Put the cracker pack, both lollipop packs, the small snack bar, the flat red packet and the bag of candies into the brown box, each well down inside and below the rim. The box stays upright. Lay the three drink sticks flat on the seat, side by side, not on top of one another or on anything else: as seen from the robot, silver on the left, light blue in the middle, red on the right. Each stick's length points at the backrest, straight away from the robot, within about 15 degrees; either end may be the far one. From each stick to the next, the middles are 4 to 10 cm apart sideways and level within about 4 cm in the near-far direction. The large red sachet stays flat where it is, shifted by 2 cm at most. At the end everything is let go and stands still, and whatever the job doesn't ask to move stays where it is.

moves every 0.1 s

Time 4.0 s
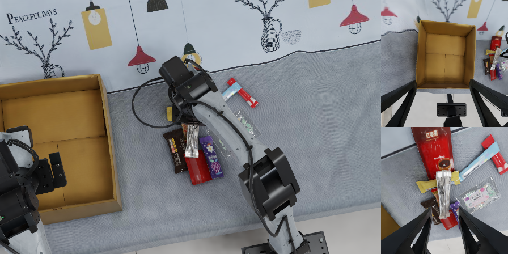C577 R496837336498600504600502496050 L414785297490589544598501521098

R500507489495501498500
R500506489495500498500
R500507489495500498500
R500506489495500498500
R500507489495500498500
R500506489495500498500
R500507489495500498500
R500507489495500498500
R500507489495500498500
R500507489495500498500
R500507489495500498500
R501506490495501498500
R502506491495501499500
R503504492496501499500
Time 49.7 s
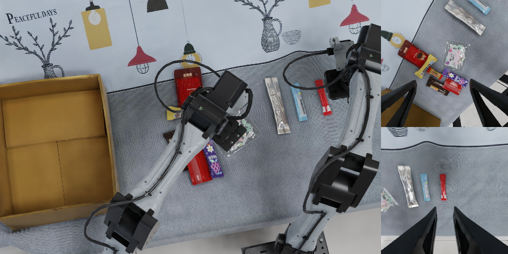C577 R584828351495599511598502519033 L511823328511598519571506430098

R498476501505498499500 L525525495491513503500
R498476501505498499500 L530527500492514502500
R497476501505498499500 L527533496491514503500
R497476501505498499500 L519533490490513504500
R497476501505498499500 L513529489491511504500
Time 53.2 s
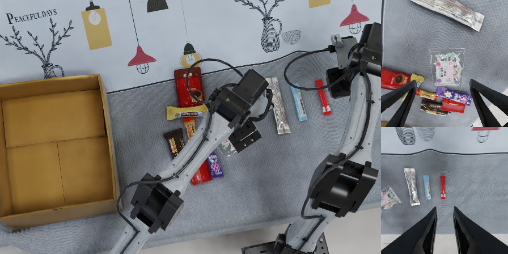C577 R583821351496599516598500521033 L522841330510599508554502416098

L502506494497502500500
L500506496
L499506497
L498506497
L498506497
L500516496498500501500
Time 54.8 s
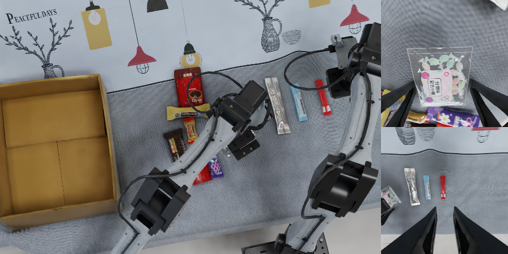C577 R583821351496599516598500521032 L523856327509600504553499415098

L502509503502497498500
L501510503501497499500
L501510503
L501510502
L500510501
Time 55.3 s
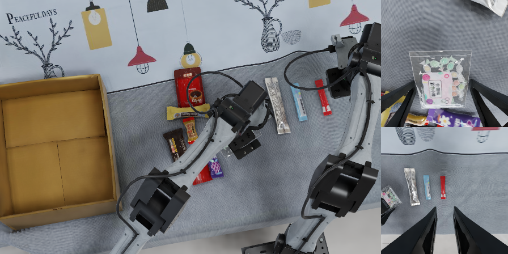C577 R583821351496599516598500521032 L523856328510599506554500416098

L499510500
L499510500
L499510500
L499510500
L499510500
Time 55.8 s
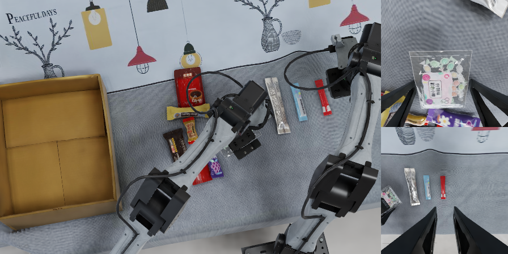C577 R583821351496599516598500521032 L523856328510599506554499416098

L498510500500498501495
L499510500500499501495
L498510500500499501495
L497510500500499501495
L497510500500499502495
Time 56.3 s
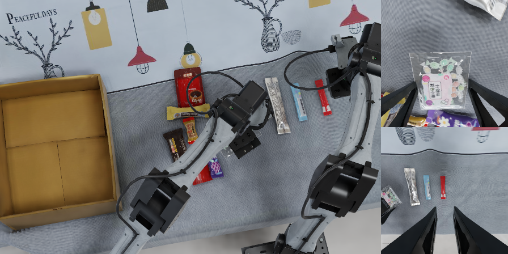C577 R583821351496599516598500521032 L524856328512599507554499416090

L497510500499498502495
L496510499499498502495
L496510499499498502495
L496510499499499502495
L495510499499499503495
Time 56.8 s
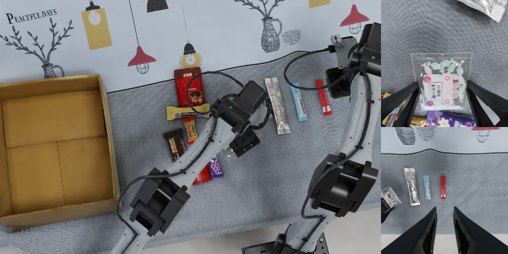C577 R583821351496599516598500521032 L524856328512599507554499416083

L495510499499499503495
L495510498499499503495
L495510498499499503495
L495510498499499503495
L495510498499499503508
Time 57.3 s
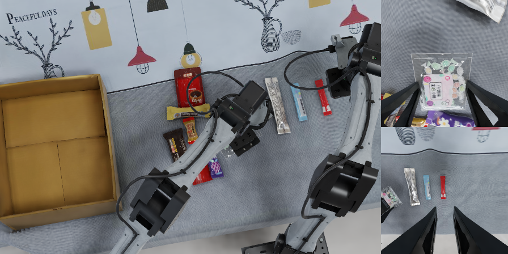C577 R583822351496599516598500521032 L524856328512599507554499416081

L495510499499499503500
L495510498499499503500
L495510498499499503500
L495510498498499502500
L496509498498499502500
L495510498498499502500
L495510498499499503500
L495510498499499503500
L495496498500499502500
L495482498501499501500
L496461498502495499500
L496440499504492497500
L497417500506487495500
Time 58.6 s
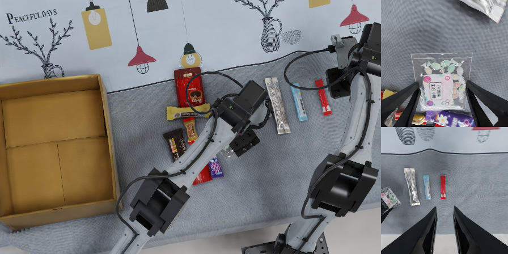C577 R583822351496599516598500521032 L524854328512599506557498418081

L498421501508489495500
L498411501509487494500
L489412498508485495500
L488430498506488496500
L480429495505486497500
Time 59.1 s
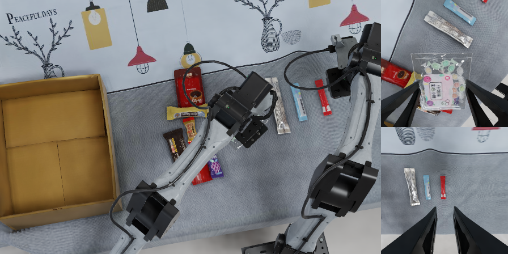C577 R583822351496599516598500521032 L526831330518597516568500426081

L467438495504486498500
L456441497504485498500
L448449496504485499500
L455461499503487500500
L453471502503488500500
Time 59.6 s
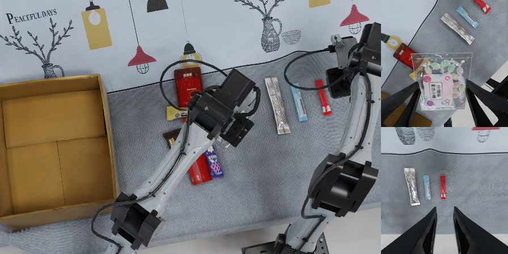C577 R583822351496599516598500521032 L515818328517597519577499436081

L452480501503488500500
L446482500503487500500
L459475507506489498500
L461471511509489497500
L460474509508489498500
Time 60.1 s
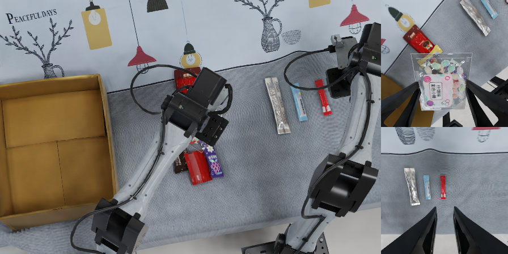C577 R583822351496599516598500521032 L500819327513598517584499445081

L451478505507488499500
L460477507507489499500
L459476507508489499500
L458477507508489499500
L450479504506488499500
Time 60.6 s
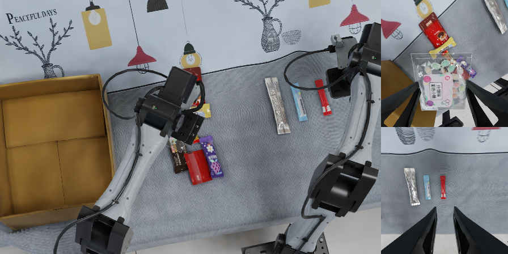C577 R583822351496599516598500521032 L485819327510598518590499456081

L459478506507490499500
L460478505507491499500
L459479503507491500500
L451480502506489500500
L459479503506491500500
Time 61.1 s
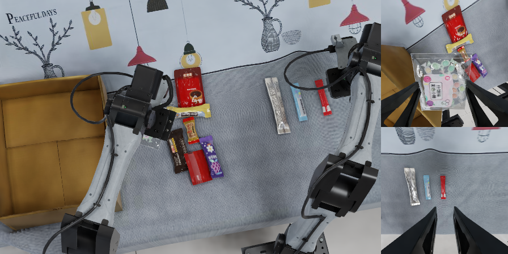C577 R583822351496599516598500521032 L470818329507598519595499469081

L460479503506492500500
L459481501506493500500
L452482499505492501500
L460481499506493501500
L461480500506494501500
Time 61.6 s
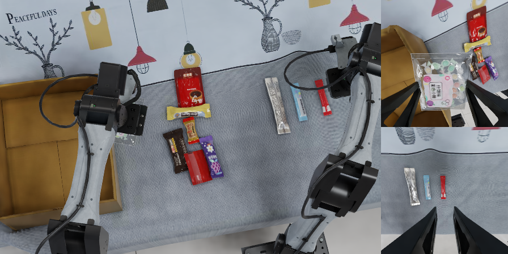C577 R583822351496599516598500521032 L455818330504598519598500480081

L460481499506494501500
L453482499505492501500
L460482498505493501500
L461481498505493501500
L461481497505494501500
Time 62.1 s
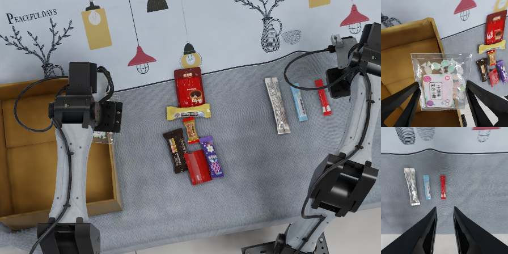C577 R583822351496599516598500521032 L441818331501598520600500491081

L454482497504492501500
L462482497504493500500
L467491498504493500500
L469500499504493500500
L467508500504492500500
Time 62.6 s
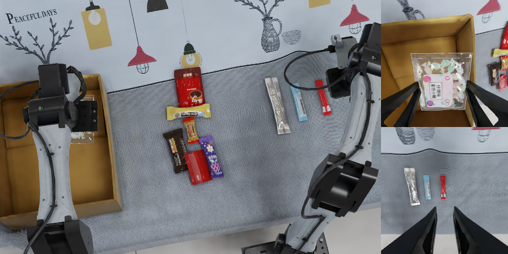C577 R583822351496599516598500521032 L427819330499598519600501503081

L473520500503492500500
L484527502504493500500
L493531505504493500500
L494517507506494500500
L493512510507495501500
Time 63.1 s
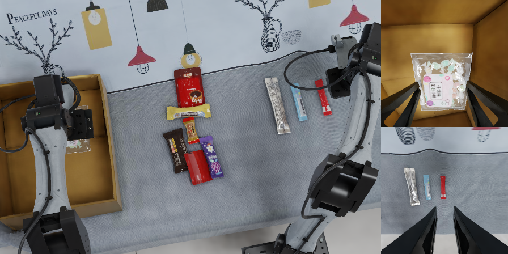C577 R583822351496599516598500521032 L423833328499599516600500510081

L493512511506496501500
L494516507504497501500
L494511506504497501500
L494510506503498501500
L494509506503498501500
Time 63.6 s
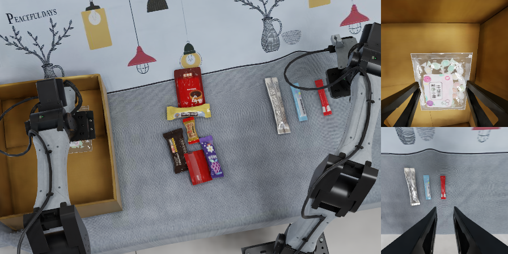C577 R583822351496599516598500521032 L423839329498598519599500511081

L494509505502498500500
L495509503
L494506503
L494505503
L495505503
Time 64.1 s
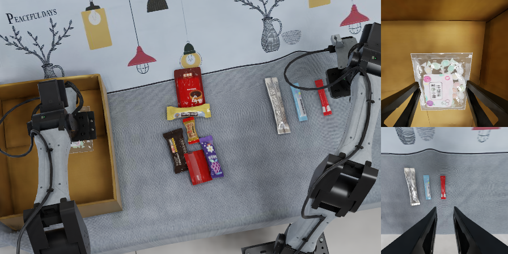C577 R583822351496599516598500521032 L423843330498598519599500511081

L495507502
L495506501
L495503502
L495500502
L495499502
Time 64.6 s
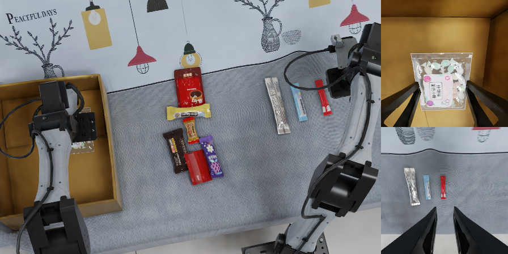C577 R583822351496599516598500521032 L423845330498598519599500511081

L495499502
L495499501
L495498501
L495499501
L495499501
L495499501
L495499501
L495499501
L495499501
L495498501
L496499501
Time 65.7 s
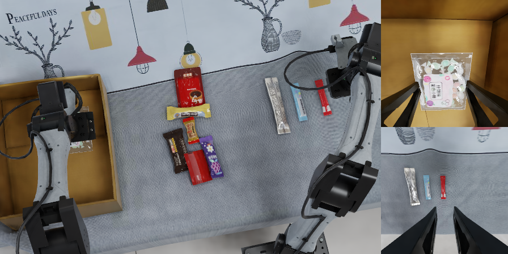C577 R583822351496599516598500521032 L422845330498598520599500512081

hold
hold
hold
hold
L501498500500500500518
L500497500500500500518
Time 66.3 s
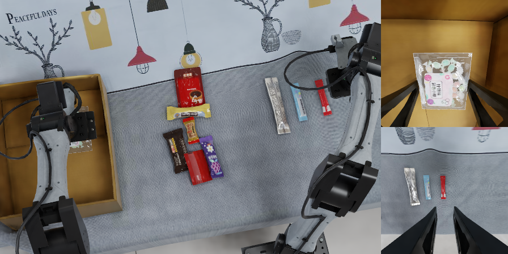C577 R583822351496599516598500521032 L421845330498598520599500512093

L500495500500500500510
L500492500
L500475500
L500458500
L501436500
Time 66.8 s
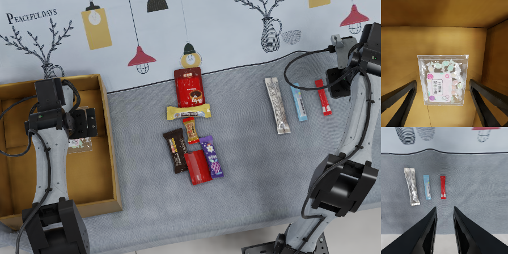C577 R583822351496599516598500521032 L421840332497598521599500512097

L502424497
L515424487498499500500
L528428479496498499500
L541450471493498499495
L550465470494499499495
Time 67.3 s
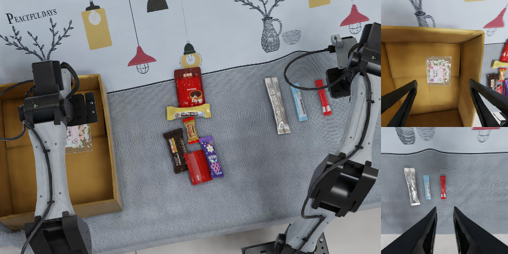C577 R583822351496599516598500521032 L428819333499597522599498514095

L552476469494498500495
L533480475497497501495
L529483476497497501495
L531485476498496502495
L538487475497497502495
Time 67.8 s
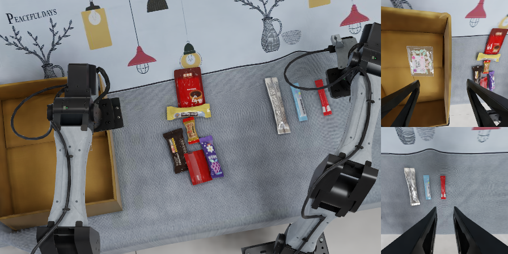C577 R583822351496599516598500521032 L444816329501598518599496516086

L532488477498498502495
L530487477498498502495
L529488476498496502495
L535487475498496502495
L529487477498498502500
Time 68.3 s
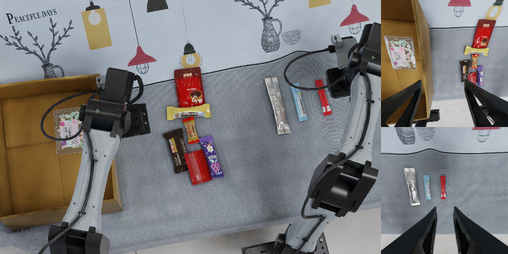C577 R583822351496599516598500521032 L460816325503599516599495516078

L528487477498498502495
L528487478498497502495
L534486477498497502495
L527486481499498502500
L528486483499497502495
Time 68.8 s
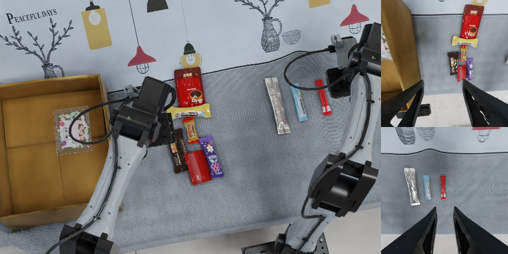C577 R583822351496599516598500521032 L474816319504599513598494517070

L529488484499496502495
L535490483498497502495
L528493485498498503500
L527496485497498503495
L528497485497497503495
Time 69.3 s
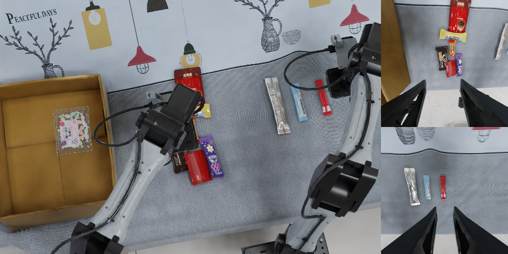C577 R583822351496599516598500521032 L487815316506599512598492520062

L535497483496497502495
L527497484497499503500
L524502484496498503495
L524507484496497503495
L532512483495497502495
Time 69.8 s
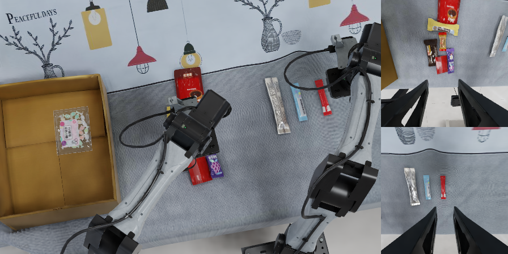C577 R583822351496599516598500521032 L499818312505599509597493523054

L526508485496499502500
L522514488497499502495
L519519491497498501495
L521526491496498501495
L518534491495499502500
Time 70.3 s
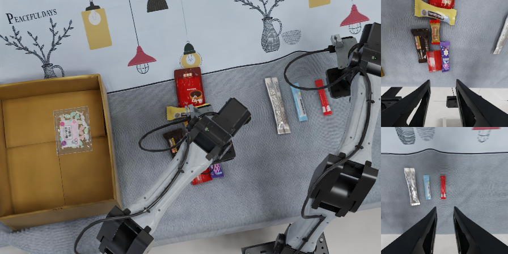C577 R583822351496599516598500521032 L508826309503600504597496526047

L513534491495500502500
L508528493496500502500
L506517494
L505513495
L504513494
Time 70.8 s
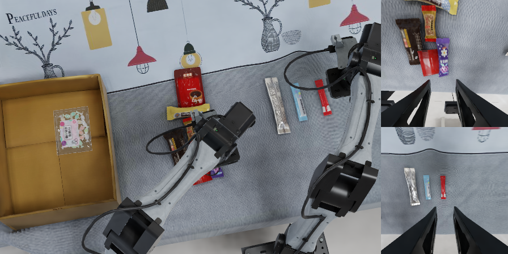C577 R583822351496599516598500521032 L510836309503600501596497527047

L503513493
L503512493498502502500
L503509493498502502500
L503509493498502502500
L502510492498502502500
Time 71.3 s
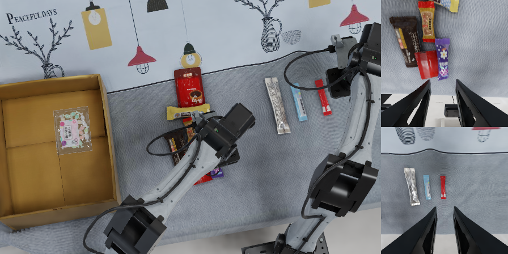C577 R583822351496599516598500521032 L510839309503600501596497527047

L502512492498502502500
L502510492498502502500
L502507492498502502500
L502504492498502502500
L502503492498502502500
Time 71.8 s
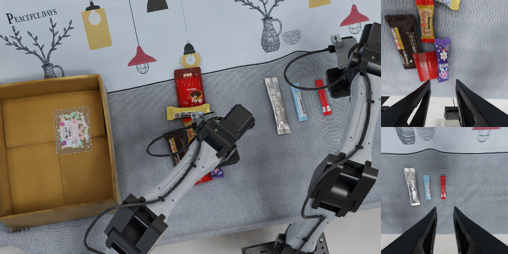C577 R583822351496599516598500521032 L510841309503600501596497527047

L501504492498502502500
L501503492498502502500
L501503492498502502500
L501503491498502502500
L501503491498502502500
L501503491498502503500
L501502492498502502500
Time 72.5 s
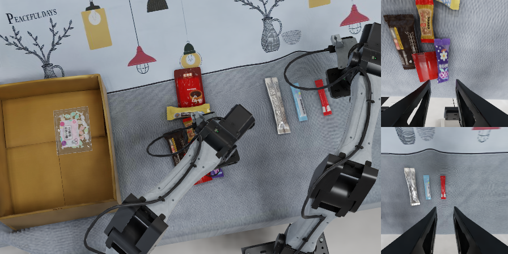C577 R583822351496599516598500521032 L510841309503600501596497527047

L501502492498502502500
L501502492498502502500
L501502492498502502500
L501502492498502502500
L501502492498502502500
L500502492498502502500
L500502493498502502500
L499502493498501502500
L498502494498501502500
L498502494498501502500
L498502494498501502500
L498502494498501502500
L498502494498501502500
L498502494498501502500
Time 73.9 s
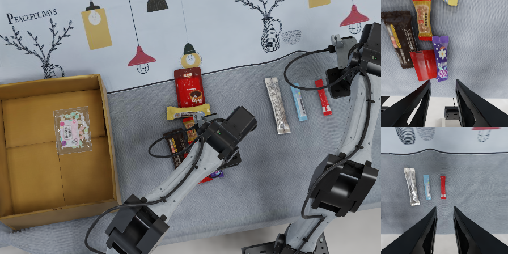C577 R583822351496599516598500521032 L511842308503600501596497526047

L498501495
L498500496
L497500497
L497499497
L497499498
L497499498
L498512497
L499522496499499501500
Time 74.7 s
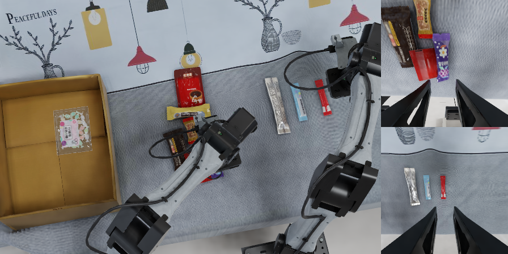C577 R583822351496599516598500521032 L510844306501600499597500526047

L500525497
L505522503
L508517507503498497500
L508514508504498496500
L507513508503498497500
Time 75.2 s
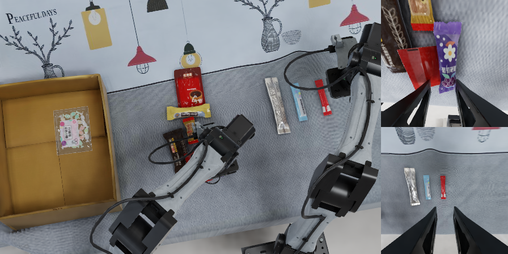C577 R583822351496599516598500521032 L509853304498600496596503527047

L506509507503499497500
L507507507503499497500
L506508506503499497500
L505510505503499498500
L504512505502499498500
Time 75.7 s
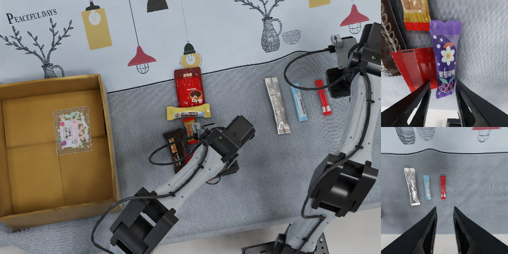C577 R583822351496599516598500521032 L510855305499600497596501527047

L503513504
L503512504
L503511504
L503511505
L503511505
L503511504
L503511504
L503511505
L503511505
L503511504502499499495
L503511504502499499495
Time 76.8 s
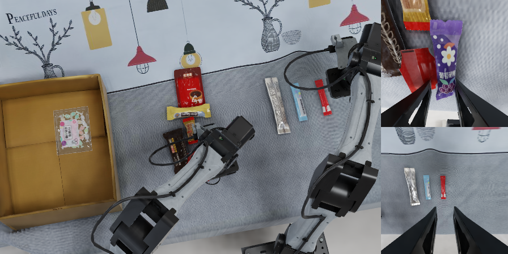C577 R583822351496599516598500521032 L510855305499600497596502527044

L503511505502500499495
L504510505502500498495
L504510505502500498495
L504510505502500498495
L504510505502500498495
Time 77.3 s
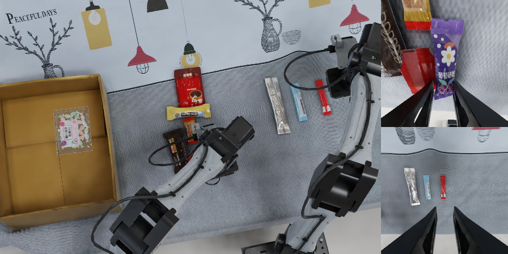C577 R583822351496599516598500521032 L509855305499600497596502527035

L505510505502500498495
L505510505502500498495
L505509506502500498495
L505509505502500498495
L503509505501500499495
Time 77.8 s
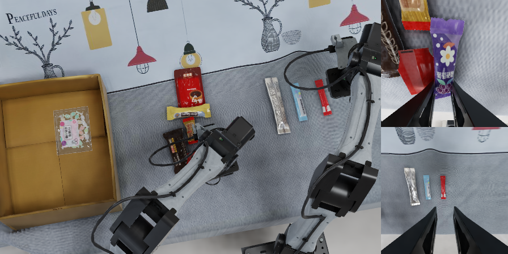C577 R583822351496599516598500521032 L510856305499600497596501527030

L503509505501500499495
L503509504501500499508
L503509505
L503509505
L503509505
L503509505
L503509505
L503508505
L503508504
L503494505502500498500
L503481505
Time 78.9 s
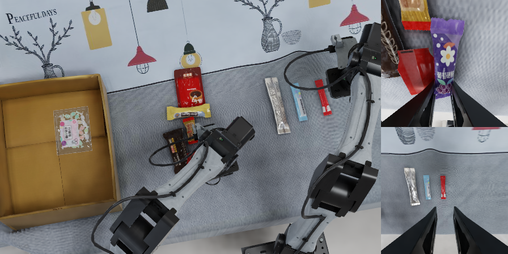C577 R583822351496599516598500521032 L510856305499600497596501527029

L503459505503500498500
L504438506504501497500
L500418504505501496500
L493408500505502497500
L489424495504502498500
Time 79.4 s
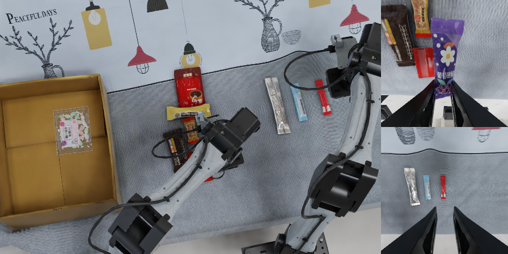C577 R583822351496599516598500521032 L512840307502600500596498527029

L475425493505503498500
L462427490504503499500
L454433491505504499500
L449438495506503499500
L446448495507503499500
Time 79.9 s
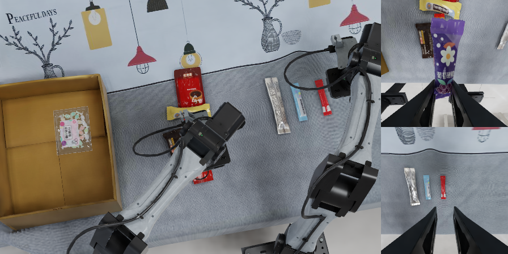C577 R583822351496599516598500521032 L502821306505600503597495525029

L457464493504503501500
L456475491503504502500
L454480492503504502500
L446481491504504502500
L456477495506503501500
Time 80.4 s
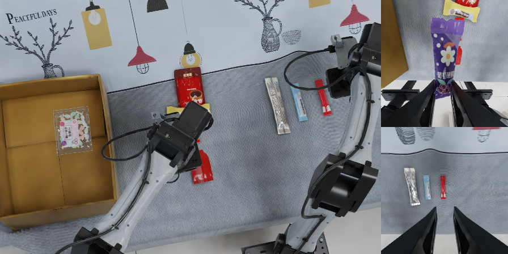C577 R583822351496599516598500521032 L486818303503600502597497524029

L458477495507504500500
L456480495507505501500
L448484494506504501500
L459482498507504501500
L461482498508505501500
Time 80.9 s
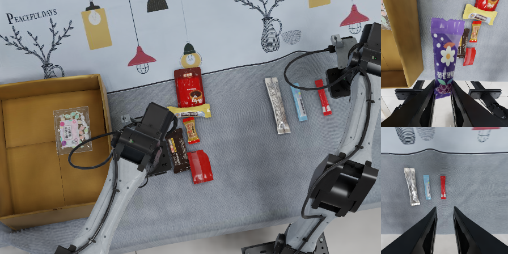C577 R583822351496599516598500521032 L471817301502600502597498523029

L459483497507506501500
L450485496507505501500
L460484498508504501500
L462484497508505501500
L461485497508506501500
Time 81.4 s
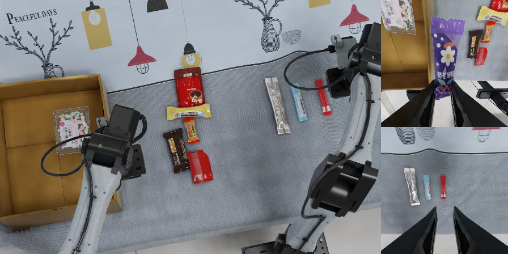C577 R583822351496599516598500521032 L457816299501600502598498521029

L452486496507505502500
L462485497508505502500
L464486497508506502500
L461488496507507502500
L452489495507505502500
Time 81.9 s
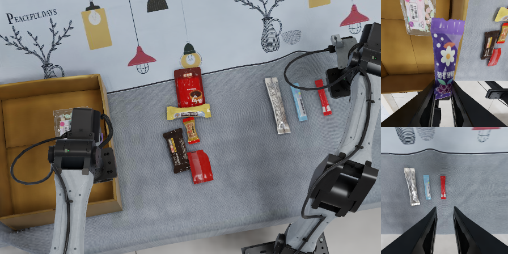C577 R583822351496599516598500521032 L441817297501600501598499520029

L463488497508505502500
L472499498508507502500
L476511499509507502500
L472520499508506502500
L477524504509504502500
